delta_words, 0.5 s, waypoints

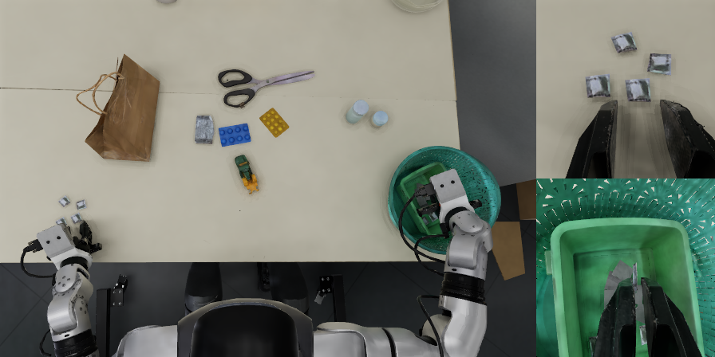R 409 769 106, 4 81 58, 90 -29 34, 3. L -367 836 28, -31 65 70, 91 0 41, 29. Camera 855, 6 98 17, 100 -6 0

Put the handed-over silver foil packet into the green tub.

R right 1 down 27 near 2 tipnear 4 cw 1 tipright 4 close 3 L left 3 down 9 away 9 tipaway 0 close 1
